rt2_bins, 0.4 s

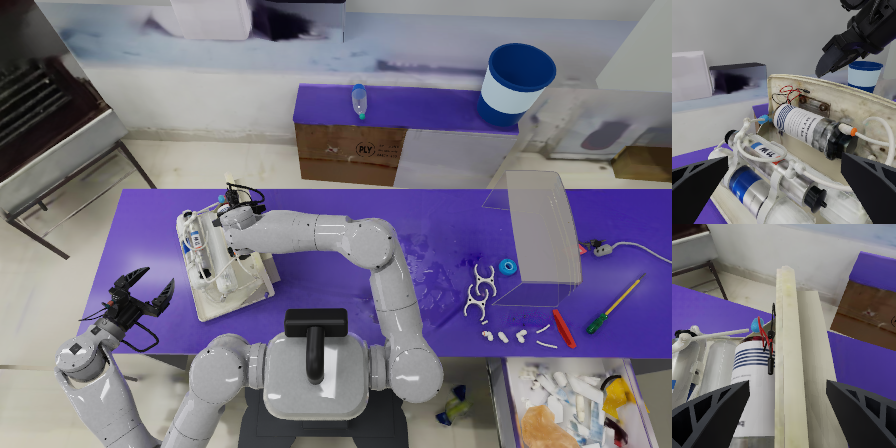R 451 252 289, 64 27 -72, 38 -92 -1, 53. L 242 444 296, 89 -38 -26, -40 -92 -1, 90. Camera -120 -36 1304, 46 0 -89, 1 -100 1

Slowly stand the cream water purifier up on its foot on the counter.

0 130 128 118 130 124 128 107 128 128 128 128 128 128 0
